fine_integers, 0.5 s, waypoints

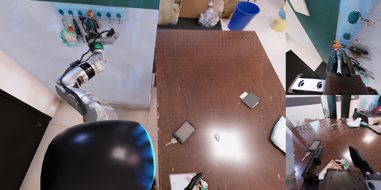R 309 -109 111, 79 59 -14, 58 -80 -15, 71. L -30 580 325, -7 89 46, 20 46 -86, 10. Camera 84 -14 711, 9 46 -89, 98 -19 0
30917,-10938,11106,-19940,-5001,-16372,7120,-3009,57988,32484,-10823,-1768,-1411,960

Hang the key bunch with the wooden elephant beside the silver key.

30914,-10927,11125,-19926,-4986,-16366,7120,-2981,57807,32048,-10316,-1637,-1268,278
